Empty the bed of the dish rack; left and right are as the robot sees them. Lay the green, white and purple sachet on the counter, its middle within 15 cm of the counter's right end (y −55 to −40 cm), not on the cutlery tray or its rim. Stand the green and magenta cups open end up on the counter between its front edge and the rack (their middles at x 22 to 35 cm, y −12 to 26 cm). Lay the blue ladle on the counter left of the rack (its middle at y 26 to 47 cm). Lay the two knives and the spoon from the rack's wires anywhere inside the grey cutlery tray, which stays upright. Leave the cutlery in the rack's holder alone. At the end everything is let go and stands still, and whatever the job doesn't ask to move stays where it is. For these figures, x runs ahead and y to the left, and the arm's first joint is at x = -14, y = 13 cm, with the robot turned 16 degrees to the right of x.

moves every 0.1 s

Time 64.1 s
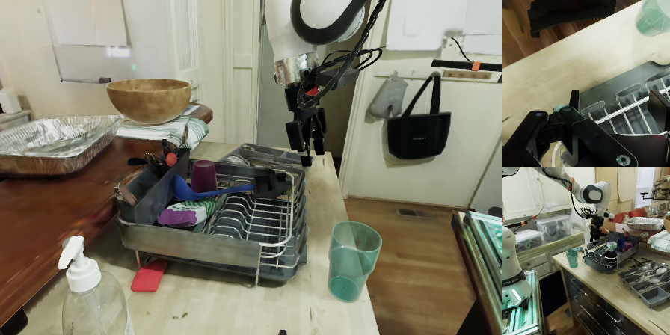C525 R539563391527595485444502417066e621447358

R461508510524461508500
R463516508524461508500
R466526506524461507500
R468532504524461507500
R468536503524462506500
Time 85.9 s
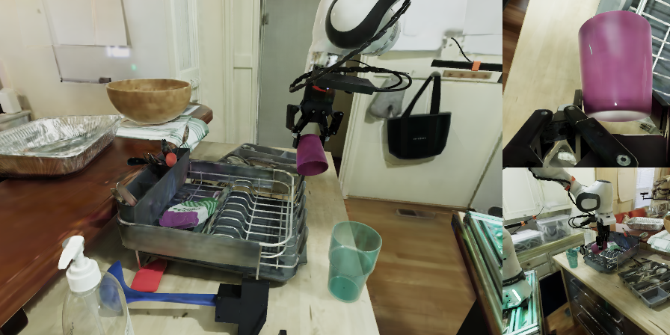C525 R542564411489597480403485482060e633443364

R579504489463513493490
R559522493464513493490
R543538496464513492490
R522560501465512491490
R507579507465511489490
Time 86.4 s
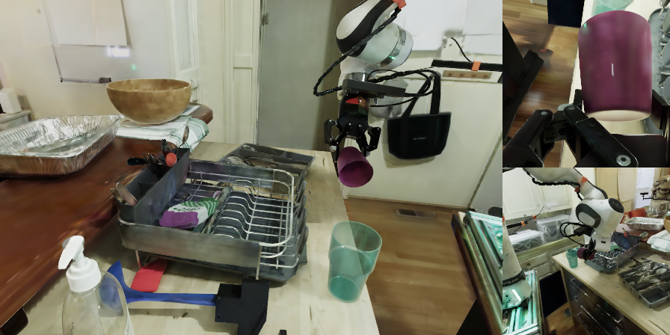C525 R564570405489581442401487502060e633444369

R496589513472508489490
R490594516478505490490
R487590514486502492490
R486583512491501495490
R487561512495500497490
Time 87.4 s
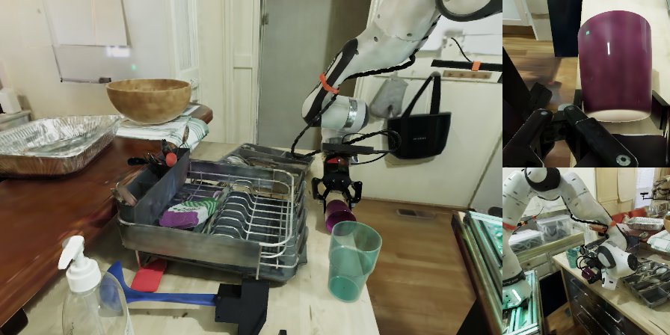C525 R563610406492564424400499510060e598474387

R495506509498502499490
R496506508498502499490
R496505507498502499520
R497505505499502498520
R498505504500502498520
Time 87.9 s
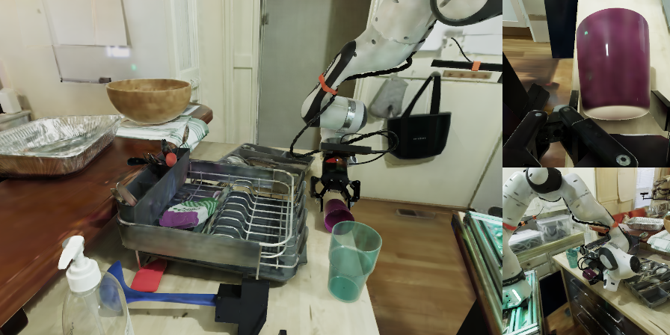C525 R562611409491563423401498511071e598476390

R499503501500501498513
R499500498500500499505
R499497498
R500496498
R501496499
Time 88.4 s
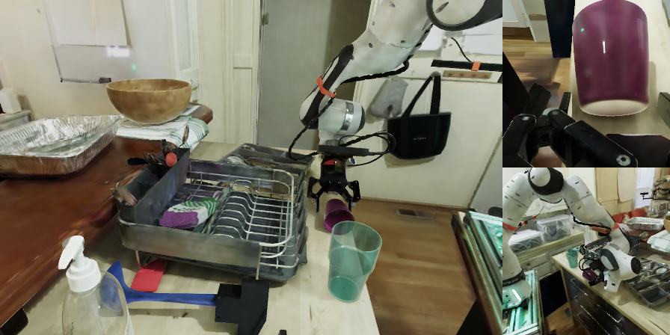C525 R561612409491563423401500511080e597477390

R501496499
R501496499
R501496499
R501496499
R502497498
R502497498
R503498498
R503499498
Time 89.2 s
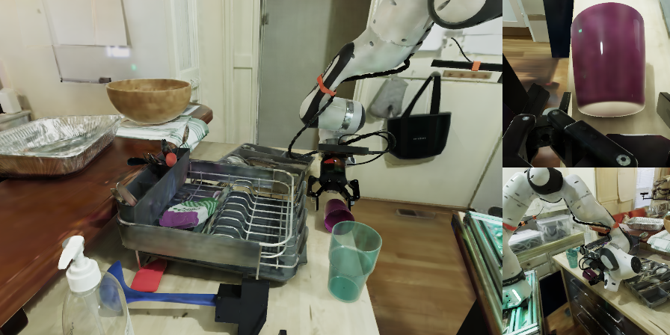C525 R561612409491563423401499512080e597477390

R503500498
R503500499
R502500499
hold
hold
hold
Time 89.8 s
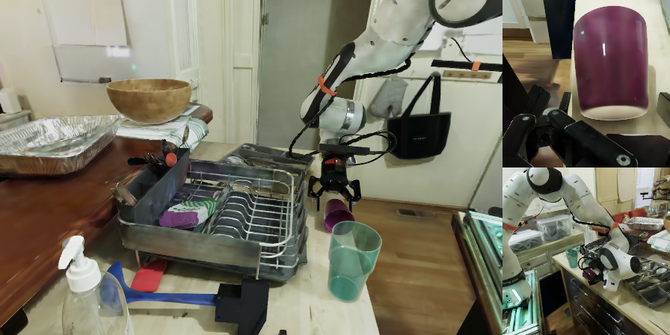C525 R561611408491563423401500512080e598476389

hold
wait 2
R501501500512501498500
R501501498523501496500
R501499496533501494500
R500495490537502494500
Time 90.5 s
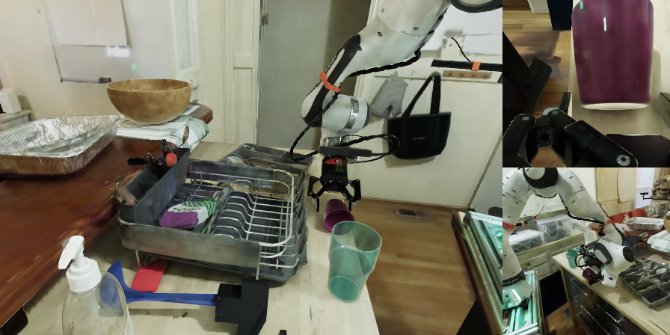C525 R562614410493575435401501512080e598471383

R501492488539502494500
R505491489539502495500
R507492491539502495500
R508492494539502495500
R507493496539502495500
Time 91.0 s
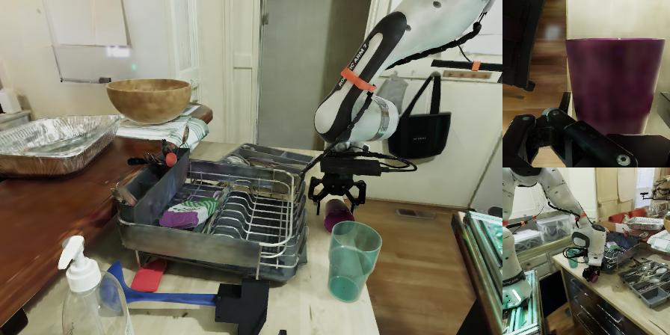C525 R561612407499598480401502514080e605457361

R506493497539502495500
R504494498539502496500
R502495500540502496500
R501498506530501497500
R498500513521500498500
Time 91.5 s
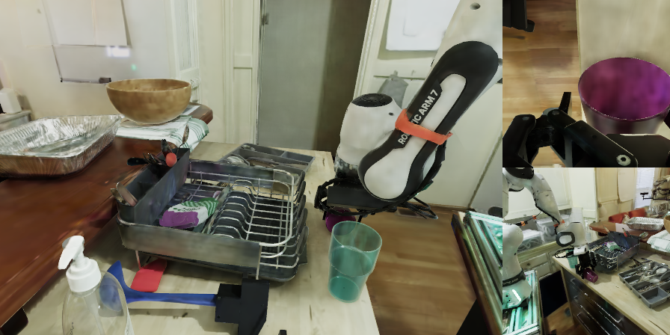C525 R564611400506597525401501517080e606458334

R496499520513500499500
R496498523507500500500
R494496520504500501500
R492497515503500501500
R492498510
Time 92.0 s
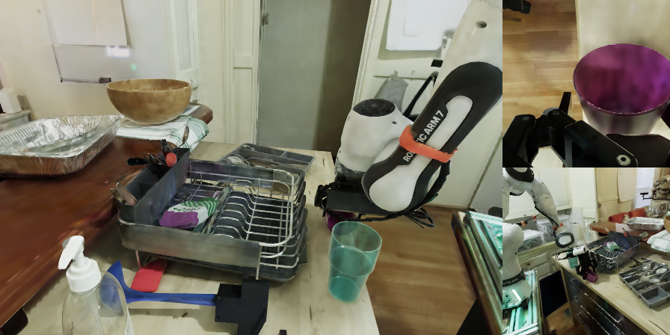C525 R564610405506594533402500518080e604462328

R494500506
R496502503501499500460
R499502500501499500460
R500502499500499500460
R500502497500499500460
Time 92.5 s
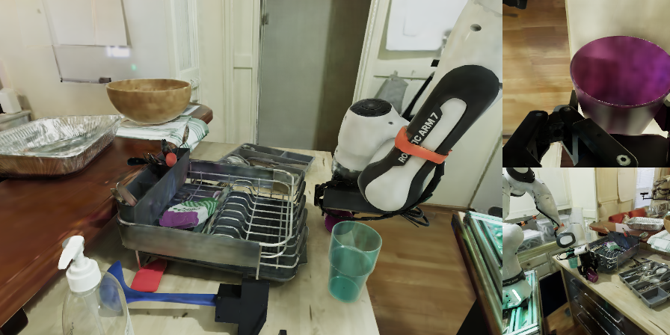C525 R562610406506594534402500517066e603463328

R501502497499500500460
R501502497499500500460
R501502497499500500460
R501502497
R501502497
R501502497
R501502497
R501502497
R501502497
R501502497
R501502497
R501502497
R501502497
R501502497
R501502497
R500486496486500502490
R500470495473500505490
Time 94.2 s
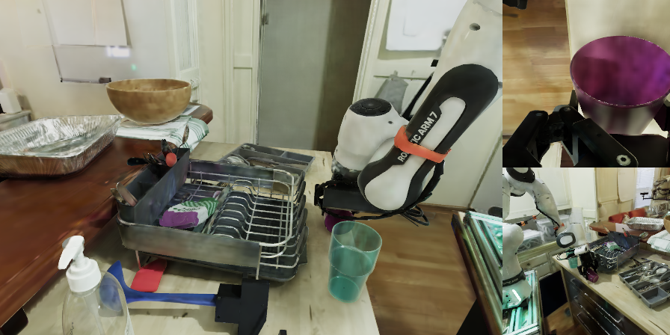C525 R563609407506594532402501517066e604462331

R499469494460501508490
R496469492451501512490
R491474489447502515490
R486477488447502517490
R482482486450501517490
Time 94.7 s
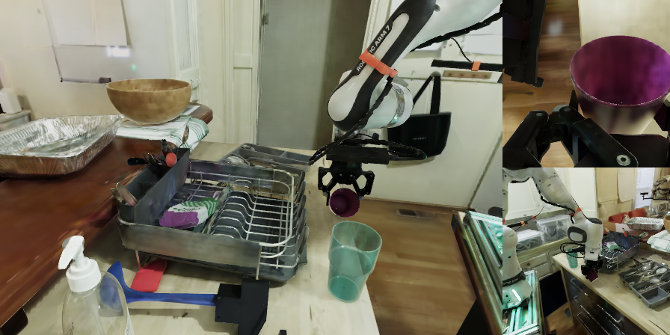C525 R565604408500599484402504521066e612452358

R481488486452500516490
R481495487454500514490
R483502491454500513490
R484513494456500511490
R484521496458500511490
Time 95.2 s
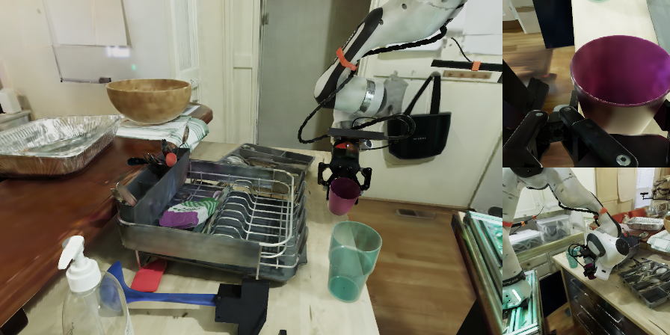C525 R564600405485568428403501522066e605463379

R485526497469500509490
R485528497479499507490
R484518496488499505490
R483505495493499504490
R484502496497499503490
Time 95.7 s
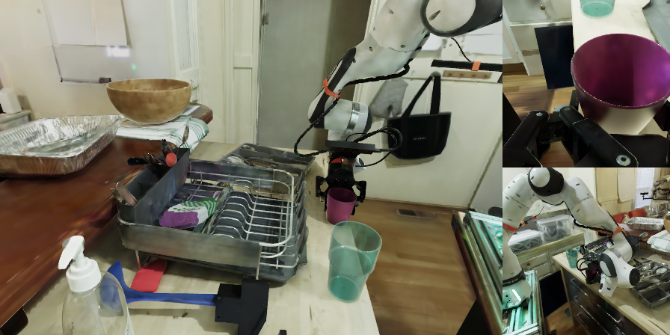C525 R563607405482550415402502521065e598479393

R485502496499500503490
R487502496
R489502496
R491502496499501502519
R492502497499501502519
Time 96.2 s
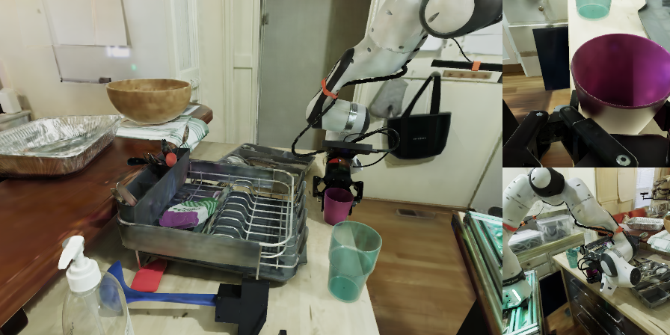C525 R561607405482549415402501522068e597480393

R494502497499500501519
R496501497500500501513
R498499498
R499497499
R500496501
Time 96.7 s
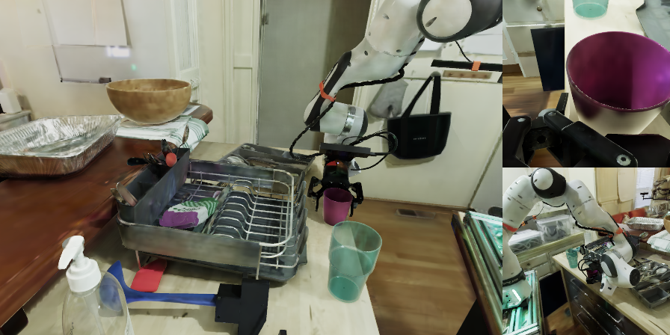C525 R560608404481548414402500521084e596481393

R501496501
R502496501
R501496500
R501496499
R500496498
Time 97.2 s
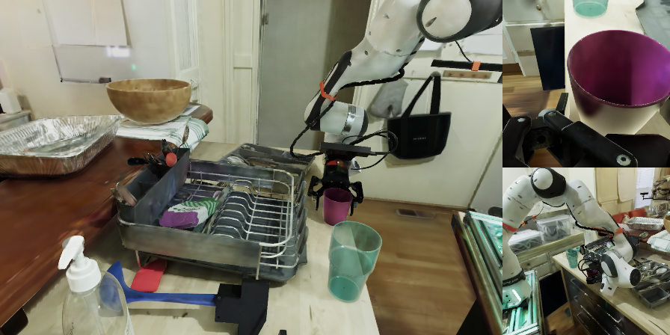C525 R560608405481549415402500522084e596481392

R500497498
R500497499
R501498499
R501498499
hold
